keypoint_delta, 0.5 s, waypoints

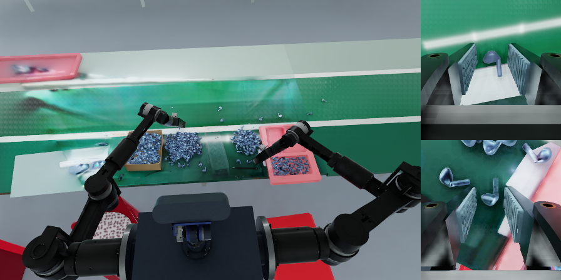R 232 1131 632, -17 95 28, 86 0 51, 29. L -197 1133 860, 6 85 52, 99 1 -13, 34. Camera 1152, -1 83 56, 100 1 0

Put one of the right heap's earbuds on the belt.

R500502500496501497504501502 L501502501504500501495500503
